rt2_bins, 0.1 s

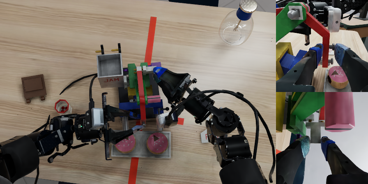R 359 -31 175, 54 84 0, -1 0 100, 16. L 240 -8 143, 20 -97 12, -98 -21 0, 19. Camera 60 -25 895, 32 4 -95, 12 -99 0

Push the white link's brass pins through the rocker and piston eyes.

0 128 129 128 128 128 128 253 128 128 128 128 128 128 247
